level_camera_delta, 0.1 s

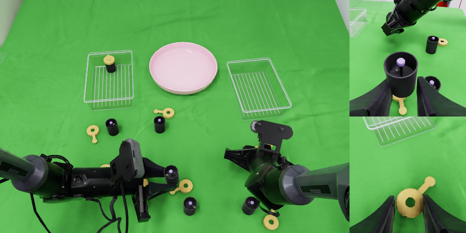R 205 651 352, 19 70 69, 96 0 -26, 32. L -11 598 260, 90 37 21, 23 0 -97, 27. Camera 688, 0 82 57, 100 0 0

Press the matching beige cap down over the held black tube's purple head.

R474459491499484503487 L500500500500500500487
